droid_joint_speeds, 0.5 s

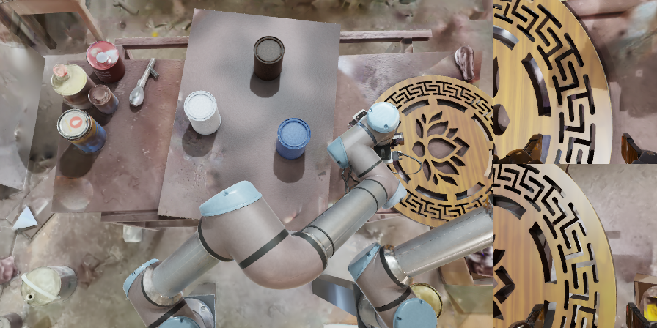R joints 30 -45 55 -84 -80 119, 508 -829 116, 1 34 -94, 0 -94 -34, 87. L joints 32 -47 73 -132 -101 -58, 507 -336 89, 0 -34 -94, 0 94 -34, 87. Camera 214 160 1171, 24 -6 -97, -7 -100 4

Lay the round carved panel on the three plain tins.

[0.00, 0.01, 0.06, -0.07, 0.00, 0.00, 0.00, 0.00, 0.04, 0.01, -0.06, 0.00, 0.00, 0.00]
